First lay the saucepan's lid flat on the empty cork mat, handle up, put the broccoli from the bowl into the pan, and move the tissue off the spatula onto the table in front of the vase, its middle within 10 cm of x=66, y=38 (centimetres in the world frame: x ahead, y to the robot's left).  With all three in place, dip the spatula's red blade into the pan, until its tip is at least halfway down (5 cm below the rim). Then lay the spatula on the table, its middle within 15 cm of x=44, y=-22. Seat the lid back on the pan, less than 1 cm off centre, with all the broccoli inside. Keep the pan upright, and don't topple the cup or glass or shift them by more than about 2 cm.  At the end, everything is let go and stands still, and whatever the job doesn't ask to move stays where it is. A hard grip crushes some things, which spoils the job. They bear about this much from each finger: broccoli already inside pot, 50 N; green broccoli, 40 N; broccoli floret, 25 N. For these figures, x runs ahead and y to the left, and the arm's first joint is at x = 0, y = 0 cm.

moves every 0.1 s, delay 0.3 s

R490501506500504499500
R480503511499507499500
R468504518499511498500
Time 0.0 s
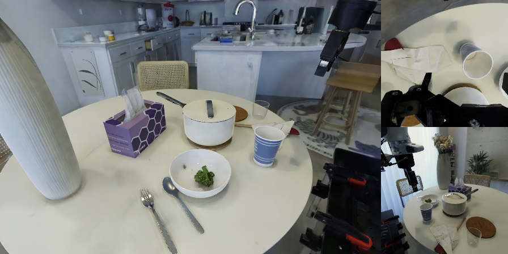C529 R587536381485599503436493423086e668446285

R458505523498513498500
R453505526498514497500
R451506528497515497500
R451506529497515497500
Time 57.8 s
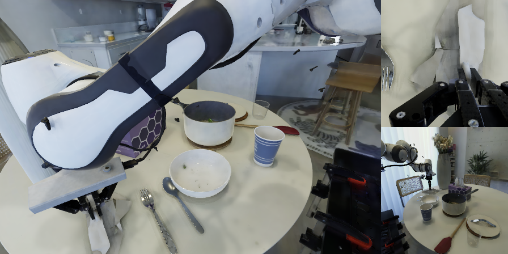C529 R442597323500600500414500449009e555490321

R503500499
R502500499
hold
hold
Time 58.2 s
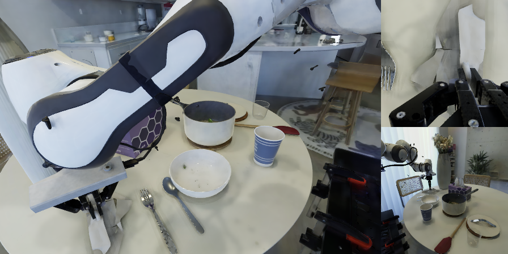C529 R443597323500600500414500449009e556490321

hold
hold
hold
R499501500499501500532
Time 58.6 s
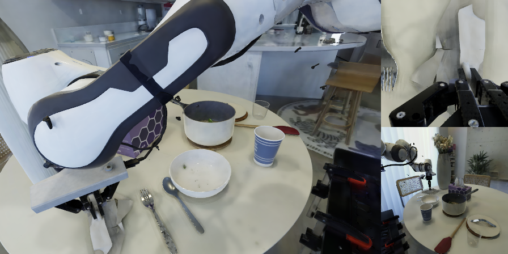C529 R444597323501600500414501449009e556489321

R499501500499501500532
R499501500499501500531
R499501499499501500521
R499501499499500500512
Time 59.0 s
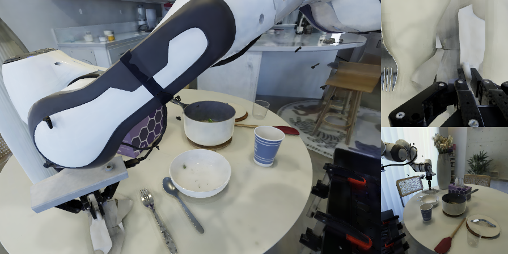C529 R444597323501600500414501449015e556489321

R499501498
R499501498
R499501498
R499501498
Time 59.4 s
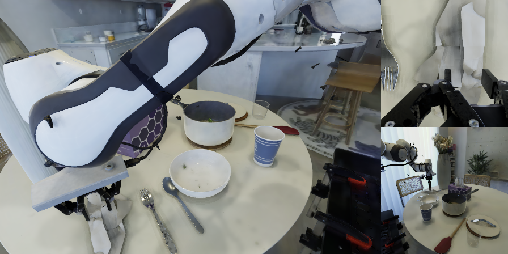C529 R444597323501600500414501449041e556489321

R499501498
R499501498
R499501499
hold
R504483504500498500500
R508464508500495500500
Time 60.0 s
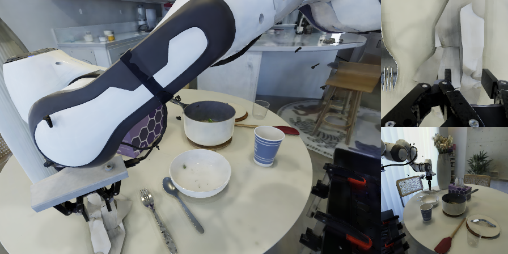C529 R444597323501600500414501449041e556488322

R516446514500492500500
R526434519501490499500
R539433524501488498500
R549438528501488498500
R555453529501488497500
R557466529501489497500
